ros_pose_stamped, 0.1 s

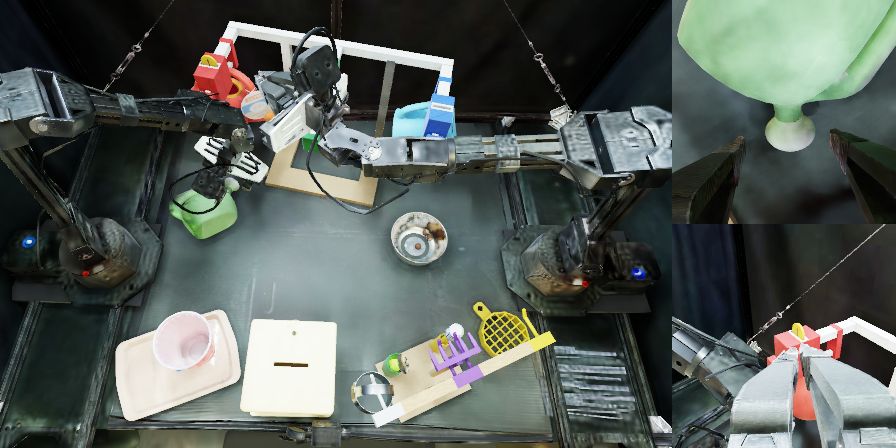R 157 111 383, 67 75 0, 75 -67 0, 0. L 192 229 43, 3 25 -97, 38 89 24, 57. Camera -317 -1 840, 45 -1 -89, 2 -100 2
right_pose: {position: {x: 0.1571, y: 0.1115, z: 0.3827}, orientation: {x: -0.645, y: -0.289, z: -0.645, w: 0.289}}
right_gripper: {position: 0.0000}
left_pose: {position: {x: 0.1924, y: 0.2295, z: 0.0429}, orientation: {x: -0.195, y: -0.973, z: -0.126, w: 0.011}}
left_gripper: {position: 0.0574}

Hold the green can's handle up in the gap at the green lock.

left_pose: {position: {x: 0.1954, y: 0.2337, z: 0.0330}, orientation: {x: -0.185, y: -0.975, z: -0.126, w: 0.011}}
left_gripper: {position: 0.0580}
